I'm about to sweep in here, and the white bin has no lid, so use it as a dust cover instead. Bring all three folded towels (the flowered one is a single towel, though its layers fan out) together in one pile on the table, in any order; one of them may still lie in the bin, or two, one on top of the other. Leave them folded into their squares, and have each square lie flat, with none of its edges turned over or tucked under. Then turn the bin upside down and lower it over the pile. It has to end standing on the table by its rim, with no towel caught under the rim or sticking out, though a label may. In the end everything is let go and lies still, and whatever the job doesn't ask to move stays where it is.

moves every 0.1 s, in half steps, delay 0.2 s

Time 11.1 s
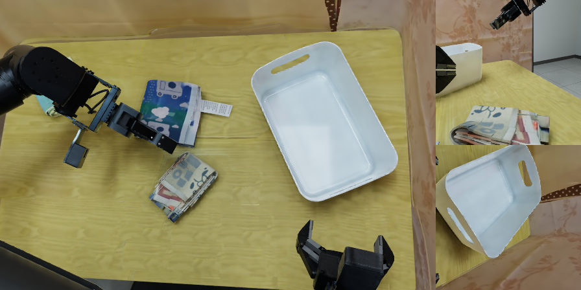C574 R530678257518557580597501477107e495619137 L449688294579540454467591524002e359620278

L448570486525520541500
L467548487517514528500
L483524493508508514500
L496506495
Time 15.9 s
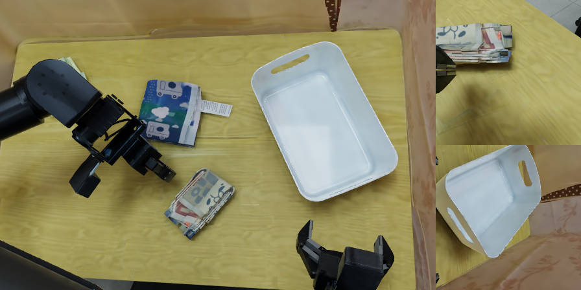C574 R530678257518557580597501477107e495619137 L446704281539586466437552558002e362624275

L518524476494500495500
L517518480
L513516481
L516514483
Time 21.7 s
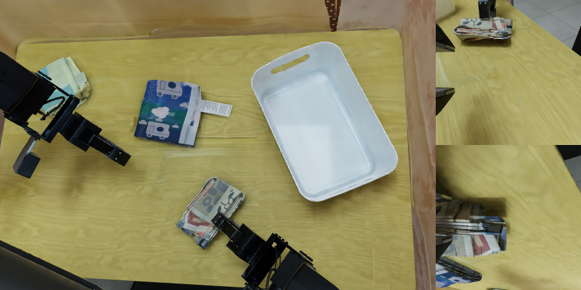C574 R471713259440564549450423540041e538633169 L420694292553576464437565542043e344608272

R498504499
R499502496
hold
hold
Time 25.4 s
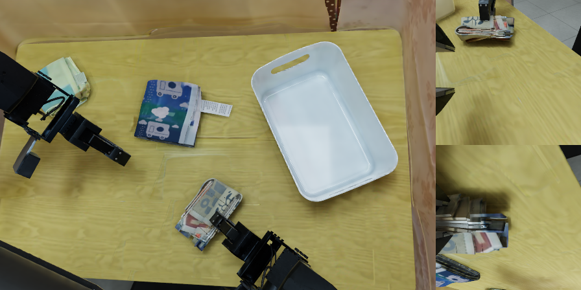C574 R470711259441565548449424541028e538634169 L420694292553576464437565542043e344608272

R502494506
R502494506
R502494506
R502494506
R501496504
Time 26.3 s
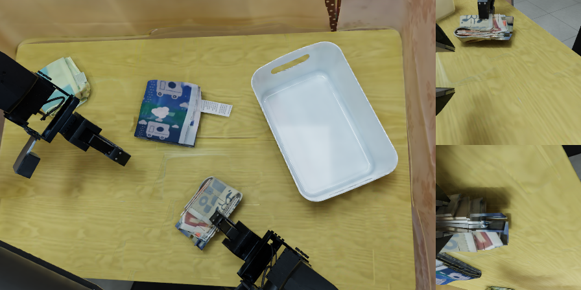C574 R470710260441564548450424541027e538633169 L420694292553576464437565542043e344608272

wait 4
R499494502
R497490503
R495478504
R493468504
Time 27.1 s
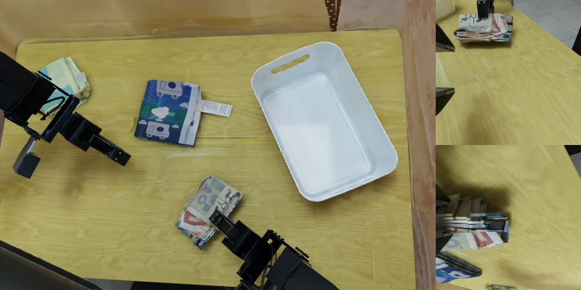C574 R470709260441564549450423540027e538633169 L420694292553576464437565542043e344608272

R488462510500498500500
R483460512
R478456517500494500500
R473454523501494502500
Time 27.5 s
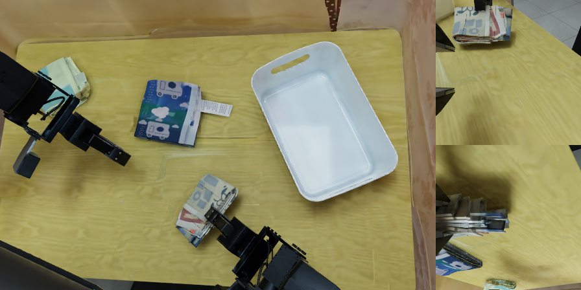C574 R468702262441565548449424541027e538633169 L420694292553576464437565542043e344608272

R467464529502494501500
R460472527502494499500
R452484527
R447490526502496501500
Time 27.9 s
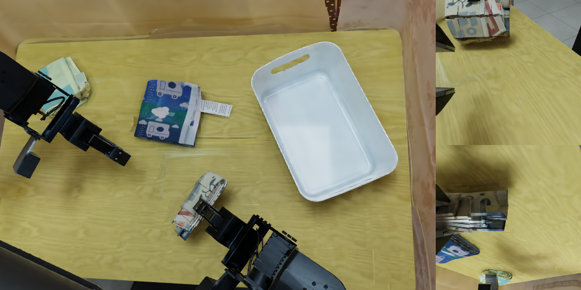C574 R463696266439565545448424539026e537635172 L420694292553576464437565542043e344608272

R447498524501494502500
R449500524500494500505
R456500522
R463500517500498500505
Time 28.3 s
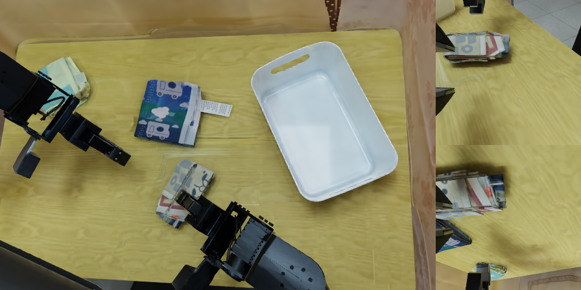C574 R452694271437564544447423537023e531639178 L420694292553576464437565542043e344608272

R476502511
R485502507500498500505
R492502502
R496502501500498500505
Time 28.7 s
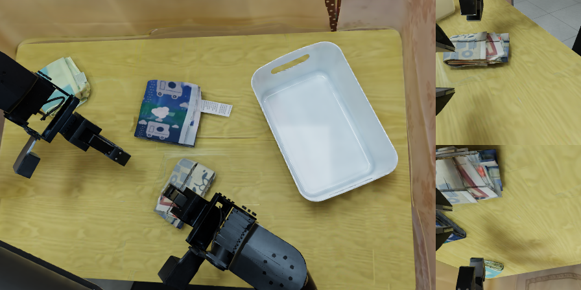C574 R447694273437564543447423536018e527641181 L420694292553576464437565542043e344608272

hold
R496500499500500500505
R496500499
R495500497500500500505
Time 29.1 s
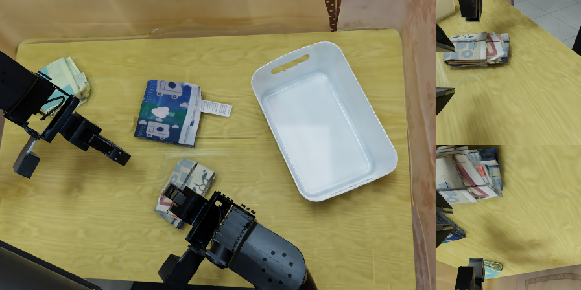C574 R447694274436564543447423536013e527642182 L420694292553576464437565542043e344608272

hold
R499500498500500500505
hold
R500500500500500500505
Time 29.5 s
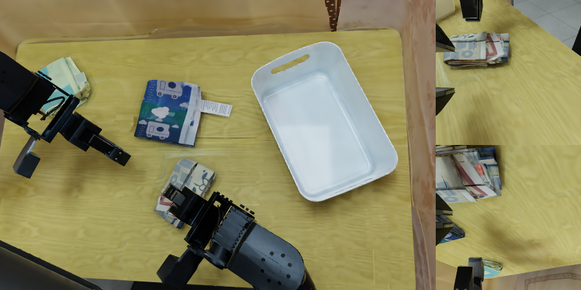C574 R447694274436564543447423536008e527642182 L420694292553576464437565542043e344608272

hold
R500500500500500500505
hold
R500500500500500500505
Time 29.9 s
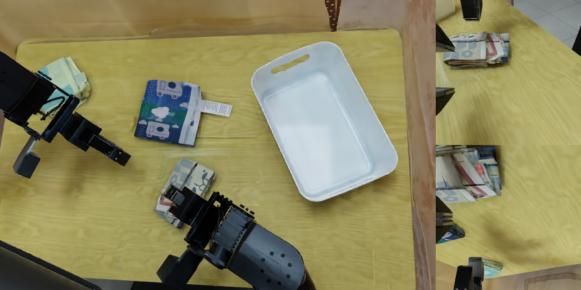C574 R447694274436564543447423536003e527642182 L420694292553576464437565542043e344608272

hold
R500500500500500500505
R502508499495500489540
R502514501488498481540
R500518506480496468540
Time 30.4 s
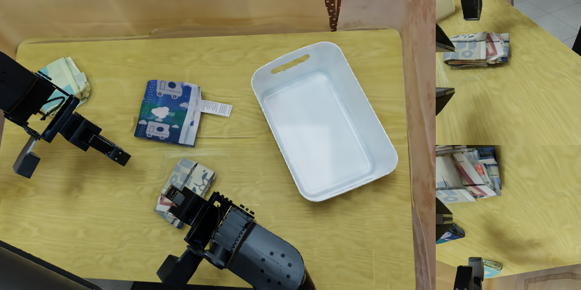C574 R447695273438566542446425537005e526642182 L420694292553576464437565542043e344608272

R503526510472496454540
R498524513471496452540
R496524516471496452540
R498528515471496452534
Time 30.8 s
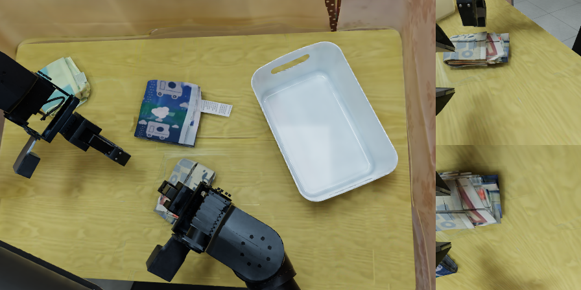C574 R449701273459587527427451547062e520644190 L420694292553576464437565542043e344608272

R496526516471496452521e453494602
R498518513478496463509e475488589
R501510516488496474500
R503506510494498487500
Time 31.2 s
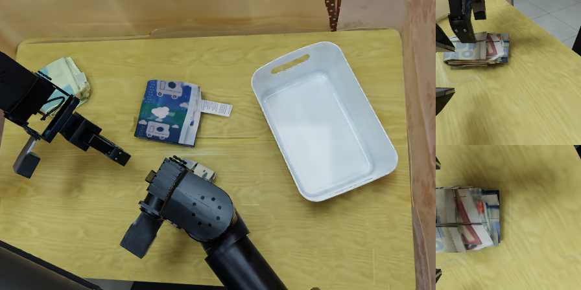C574 R449708274494600503415494552103e508645207 L420694292553576464437565542043e344608272

R499500504
R501500504
hold
hold
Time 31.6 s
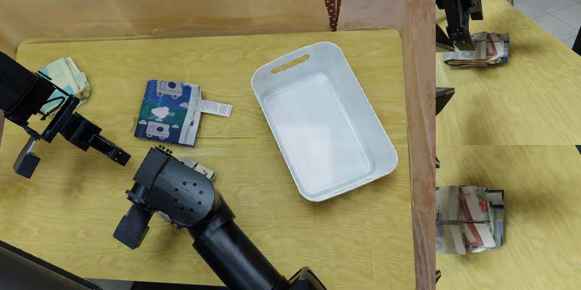C574 R449709274500600500414500552103e506644212 L420694292553576464437565542043e344608272

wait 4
R500508500
R499518498
R502534499
R502546499e515494523
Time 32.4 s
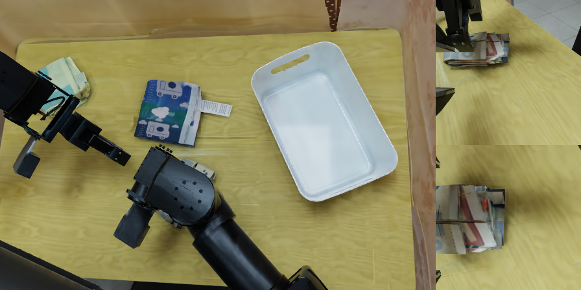C574 R449710275500600500414500551103e506644213 L420694292553576464437565542043e344608272

R504546499e516492526
R511540503
R507528502
R502518501
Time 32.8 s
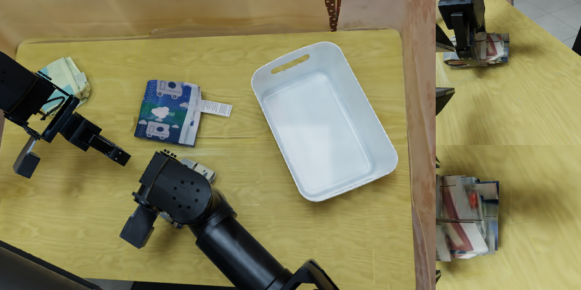C574 R449718275499600500414499551103e508643216 L420694292553576464437565542043e344608272

R501508502
Re509496510
Re509496510
R505500503
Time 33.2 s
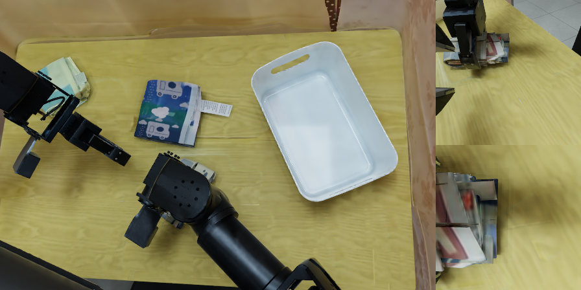C574 R449722274500600500414500551103e507642217 L420694292553576464437565542043e344608272

hold
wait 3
R500498500500500500495
R500494500500500500495
R500492500500500500495
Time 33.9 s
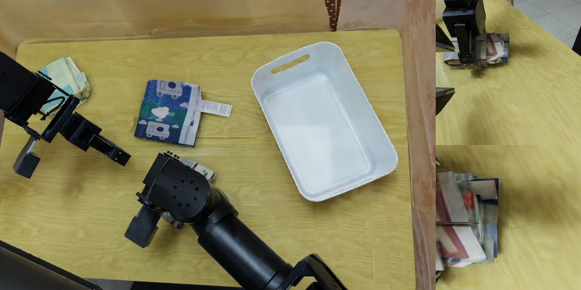C574 R450721275500600500414500551103e508642218 L420694292553576464437565542043e344608272

R500490500500500500495
R500494500500502500495e511496509
R499498498498502501495e511496509
R502500501500498500495
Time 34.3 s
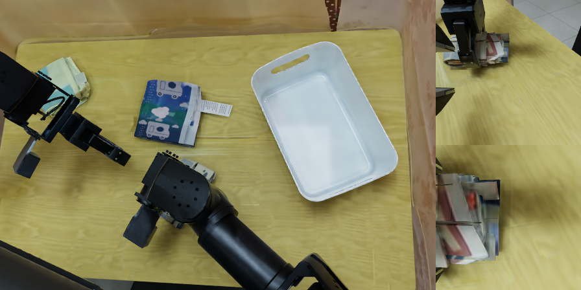C574 R449720275500600500414500552097e509642218 L420694292553576464437565542043e344608272

R502500501500498500495
R502500499500498500495
R500500500500500500495
hold
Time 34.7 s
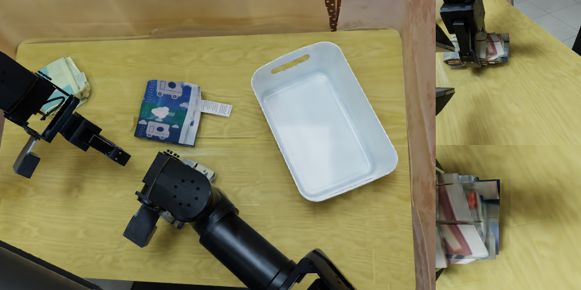C574 R450720275500600500414500552091e510642219 L420694292553576464437565542043e344608272

hold
hold
hold
R500498500500500500495
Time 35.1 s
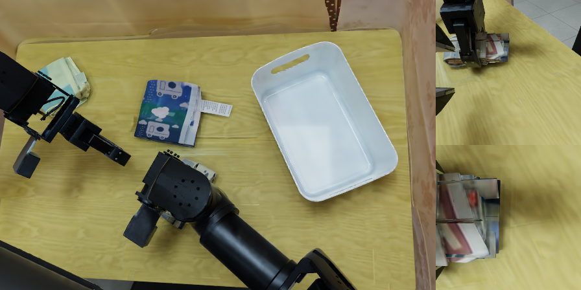C574 R450720275500600500414500552087e510642219 L420694292553576464437565542043e344608272

R500494500500500500495
R500488500500500500495
R500486500500500500495
R500488500500500500495e514494511
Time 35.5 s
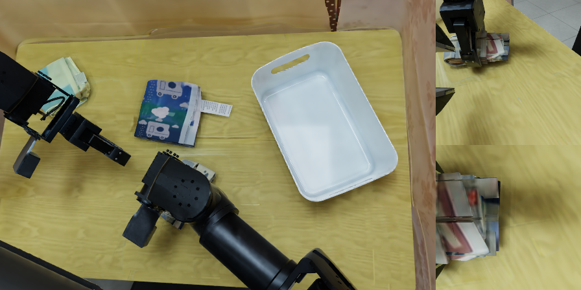C574 R449719275500600500414500551084e511641219 L420694292553576464437565542043e344608272

R502490501500500500495e515494514
R506494505501498498508
R503498503501500498508
hold
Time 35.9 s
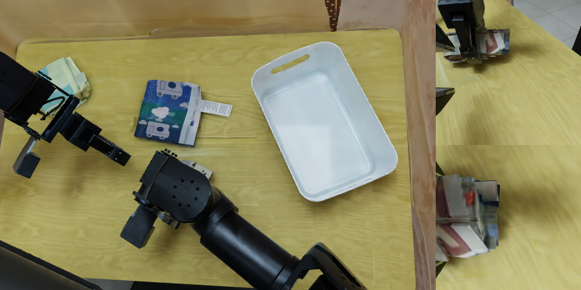C574 R449717274499600500414500551080e512641220 L420694292553576464437565542043e344608272

hold
hold
hold
hold
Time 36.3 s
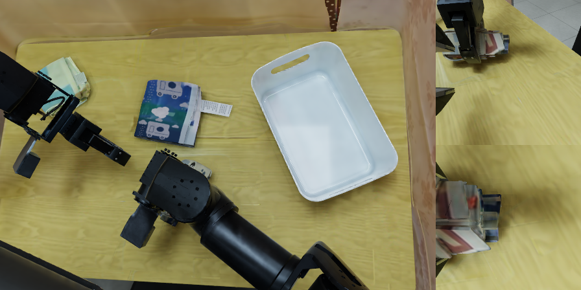C574 R450717275500600500414500551079e512641221 L420694292553576464437565542043e344608272

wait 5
R500500500500500500507
R500498500
R500496500
R500496500500500500507
R502496499
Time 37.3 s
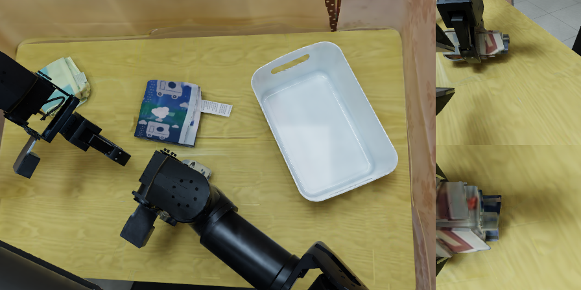C574 R450717275500600500414500551077e512641221 L420694292553576464437565542043e344608272

R502496499e514494512
R502496499500500500507e517492514
R506494505
R503496503
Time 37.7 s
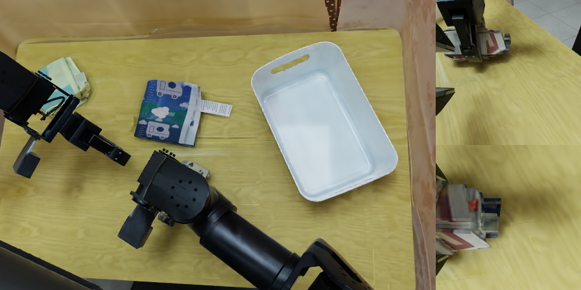C574 R449716274500600500414500552075e513640221 L420694292553576464437565542043e344608272

R502498501500502500507
hold
hold
R504500499500500500507
